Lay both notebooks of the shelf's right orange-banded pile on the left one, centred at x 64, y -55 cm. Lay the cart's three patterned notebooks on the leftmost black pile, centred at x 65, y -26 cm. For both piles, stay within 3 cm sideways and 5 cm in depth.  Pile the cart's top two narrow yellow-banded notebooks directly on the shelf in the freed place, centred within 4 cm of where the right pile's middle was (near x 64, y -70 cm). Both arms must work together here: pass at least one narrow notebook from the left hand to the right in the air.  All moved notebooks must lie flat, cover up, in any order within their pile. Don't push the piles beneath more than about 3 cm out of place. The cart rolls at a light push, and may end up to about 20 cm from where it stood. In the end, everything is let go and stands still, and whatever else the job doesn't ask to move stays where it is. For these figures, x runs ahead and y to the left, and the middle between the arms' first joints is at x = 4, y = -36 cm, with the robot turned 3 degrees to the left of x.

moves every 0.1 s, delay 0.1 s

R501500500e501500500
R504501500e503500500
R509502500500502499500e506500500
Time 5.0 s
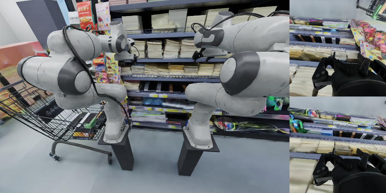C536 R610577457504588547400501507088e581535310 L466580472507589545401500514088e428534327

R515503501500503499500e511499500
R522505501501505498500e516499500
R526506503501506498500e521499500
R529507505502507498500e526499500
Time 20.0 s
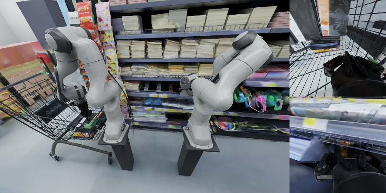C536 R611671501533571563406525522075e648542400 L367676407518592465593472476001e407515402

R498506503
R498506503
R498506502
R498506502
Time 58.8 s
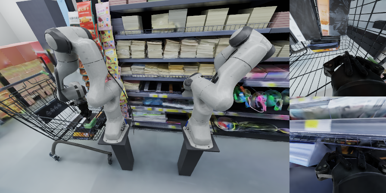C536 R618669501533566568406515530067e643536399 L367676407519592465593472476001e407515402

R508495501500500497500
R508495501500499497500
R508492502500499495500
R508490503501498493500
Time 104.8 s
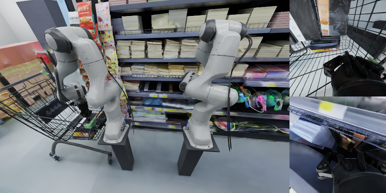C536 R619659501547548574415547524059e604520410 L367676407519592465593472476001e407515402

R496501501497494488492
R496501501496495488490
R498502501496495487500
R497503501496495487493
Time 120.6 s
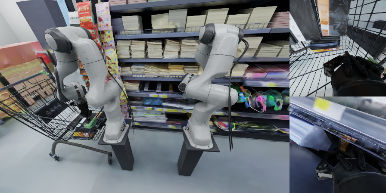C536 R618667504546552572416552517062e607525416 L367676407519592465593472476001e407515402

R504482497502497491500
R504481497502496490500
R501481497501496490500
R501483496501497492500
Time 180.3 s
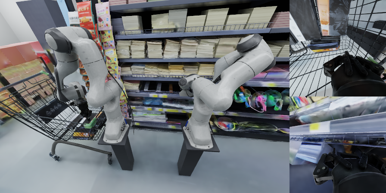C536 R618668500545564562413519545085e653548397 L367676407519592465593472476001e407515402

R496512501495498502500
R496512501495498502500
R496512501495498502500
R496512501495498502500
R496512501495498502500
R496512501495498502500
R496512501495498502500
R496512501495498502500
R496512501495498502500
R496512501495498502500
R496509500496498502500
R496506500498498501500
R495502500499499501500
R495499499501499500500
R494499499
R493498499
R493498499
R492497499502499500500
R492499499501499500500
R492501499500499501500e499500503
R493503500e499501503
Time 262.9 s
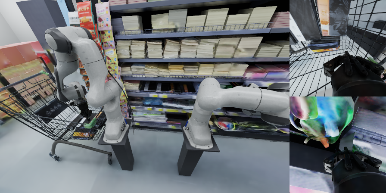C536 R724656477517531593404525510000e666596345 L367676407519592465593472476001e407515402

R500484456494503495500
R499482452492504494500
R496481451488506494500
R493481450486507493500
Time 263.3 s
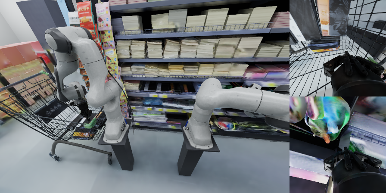C536 R720650468520532593405529510000e662591335 L367676407519592465593472476001e407515402

R491482452485507494500
R482485456484508496500
R475489461482509497500
R469491465481509498500
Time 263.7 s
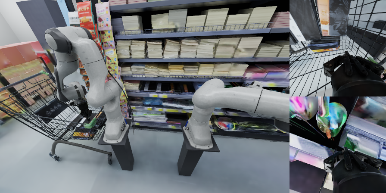C536 R713643459526539588407536511000e654581323 L367676407519592465593472476001e407515402

R465495471482510501500
R464499475483512503500
R464501478484514505500
R478504480488512505500
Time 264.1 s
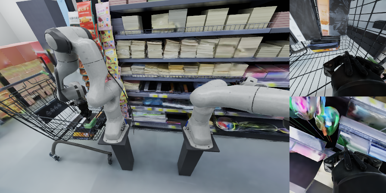C536 R699639456531550581408538511000e645571315 L367676407519592465593472476001e407515402

R479505482490513506500
R479506483491514506500
R474505486492516507500
R484505486494514506500
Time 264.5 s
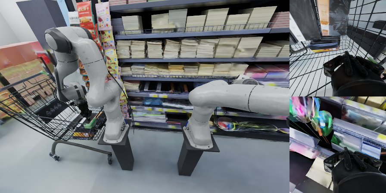C536 R686638456534556575408537514000e639565311 L367676407519592465593472476001e407515402

R483507488495514506500
R483508490495514507500
R477508493496515507500
R487507493497513506500
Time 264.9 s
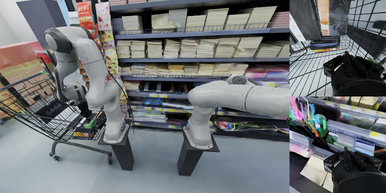C536 R673639457537561570408534519000e636563309 L367676407519592465593472476001e407515402

R486508495498514506500
R485508498499515507500
R479508502499517507500
R488506501500514506500
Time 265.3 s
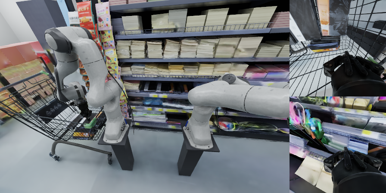C536 R664640458540564566408531525000e635562309 L367676407519592465593472476001e407515402

R486506505501513506500e510500508
R485507508501513506500e516500514
R480509512501514506500
R488507511501512505500
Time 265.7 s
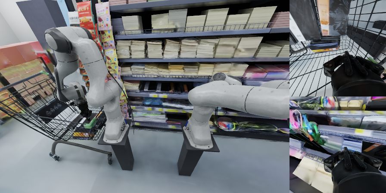C536 R653641460542565563409528531000e637563311 L367676407519592465593472476001e407515402

R486507513502511505500
R485508514502510504500
R479509516502510504500e530496535
R488507513502509504500e523492531
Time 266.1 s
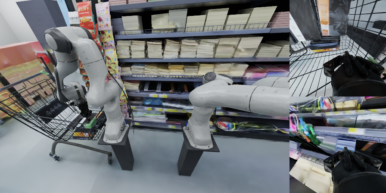C536 R643642464543566562410526535000e644563317 L367676407519592465593472476001e407515402

R487508515501507500500
R487510515500507497500
R481513516500506495500
R488512514500505496500e522477555
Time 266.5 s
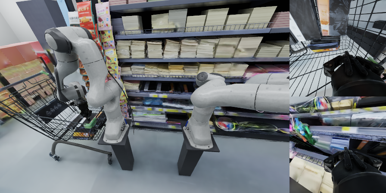C536 R631644469545565562411528535000e653562329 L367676407519592465593472476001e407515402

R487512516501505496514e521473564
R488513517501506495506
R486514518502506494500
R491512517502505495500
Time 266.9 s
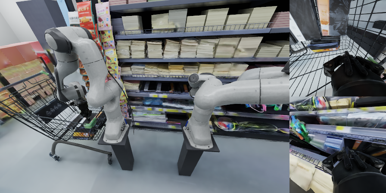C536 R622646472547563562412531535005e659560343 L367676407519592465593472476001e407515402

R493512518502505496534e505476566
R500513517503506498534e500477557
R504514516502507499532
R507514515502507499522
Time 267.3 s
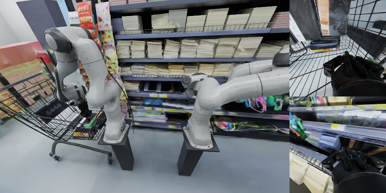C536 R614647475548559565412533534026e662557358 L367676407519592465593472476001e407515402

R509513515502507500513
R511512514502507500505e493484536
R512511513501507500500e492483533
R513510513501507500500
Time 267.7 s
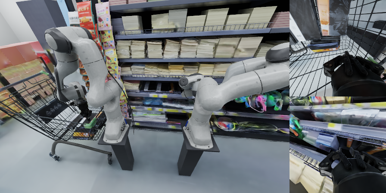C536 R610648477548558566412533535040e662555367 L367676407519592465593472476001e407515402

R513510513501507499500
R513510512501508500500
R515510511501508500500
R517509510500508500500e492488520
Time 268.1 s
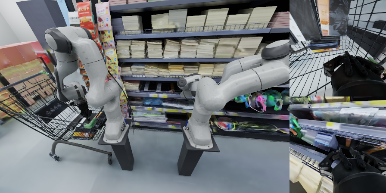C536 R608649479548557567412533535040e661553372 L367676407519592465593472476001e407515402

R519509509500507500500e493488515
R521508508500507500500
R521508508500507501500
R520507508500507501500
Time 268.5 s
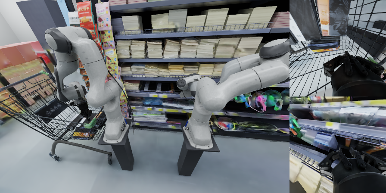C536 R610650479550556566413533537040e661552374 L367676407519592465593472476001e407515402

R516506507500506501500
R509504506500504501500
R503503503
hold
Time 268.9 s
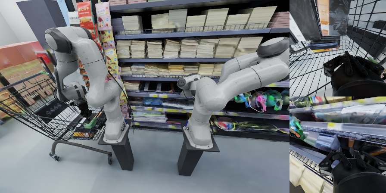C536 R613651481552556564415533541040e660551376 L367676407519592465593472476001e407515402

hold
hold
hold
hold
R502506509502499503521
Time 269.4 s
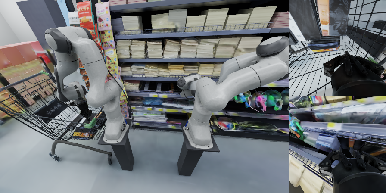C536 R613651481553556564415533541040e660550377 L367676407519592465593472476001e407515402

R504511518504499505521
R505516528505498507539
R505518535506497507530e500505518
R502517534505497506524e498502521
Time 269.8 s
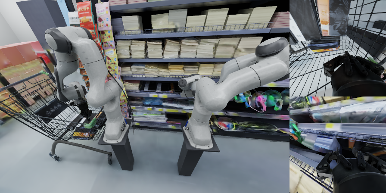C536 R615655485549558565413527542070e660551378 L367676407519592465593472476001e407515402

R500515531504496505515
R499512527502495504506
R500511524501495503500e494495517
R501511522501495502500e493494516
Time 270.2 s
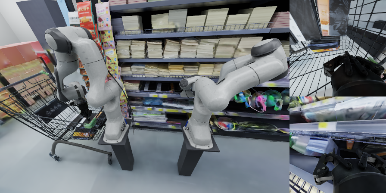C536 R616661493544560567411521540085e660553384 L367676407519592465593472476001e407515402

R501511522500494502500
R500511520500494501500
R500510518500494501500
R499507514501495500500e494494512
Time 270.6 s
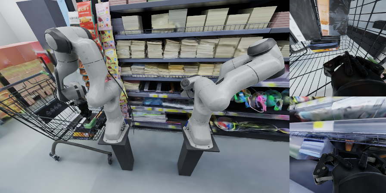C536 R617664497541562567409520537085e659552387 L367676407519592465593472476001e407515402

R498506511501495500500e493493511
R498505510500495500500
R499504510500495500500
R500504510500496500500
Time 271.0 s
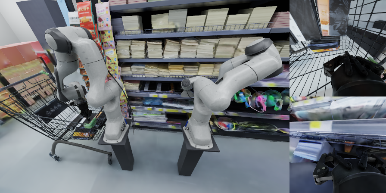C536 R617667499538563567408519535085e659552389 L367676407519592465593472476001e407515402

R500505510499496500500
R499506509499496500500e494494510
R498505507499496500500e494494509
R498502506500496499500
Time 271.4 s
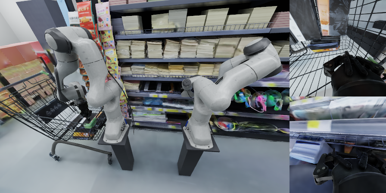C536 R617669500537565567407518533085e658552390 L367676407519592465593472476001e407515402

R498500505500497499500
R499499503
R499499503
R499499502
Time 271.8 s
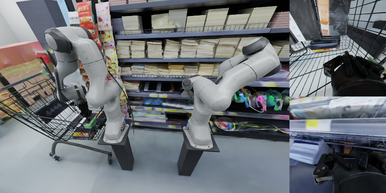C536 R617669501536565567407519532085e657551391 L367676407519592465593472476001e407515402

R499499502
R499499502
hold
hold
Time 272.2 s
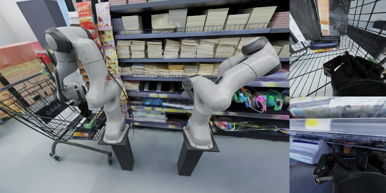C536 R617669501535565567407519531085e657550392 L367676407519592465593472476001e407515402

hold
hold
hold
R500502500
R500503500
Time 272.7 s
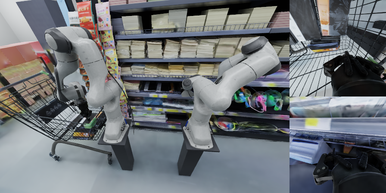C536 R617669501535565568407519530085e656550392 L367676407519592465593472476001e407515402

R500504500499499501500
R499505501
R499505502e497498505
R500505502e497498506
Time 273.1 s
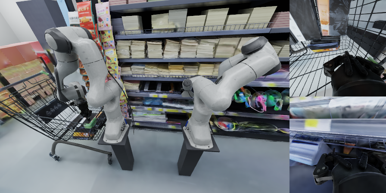C536 R617670501534565567406519530085e656550392 L367676407519592465593472476001e407515402

R500504501499499500500
R500502501
R501502500
R502503500
